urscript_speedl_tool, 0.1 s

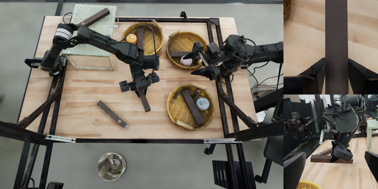R 212 653 376, -95 -1 -31, -31 16 94, 81. L 1 791 288, 17 81 -56, -95 -2 -32, 27. Camera 854, 0 94 34, 100 0 0

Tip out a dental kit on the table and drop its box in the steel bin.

speedl(in_tool([0.000, 0.000, 0.000, 0.00, 0.00, 0.00]), a=5) # right
rq_move(0) # right
speedl(in_tool([-0.024, -0.001, -0.047, 0.00, 0.66, -0.03]), a=5) # left
rq_move(185) # left
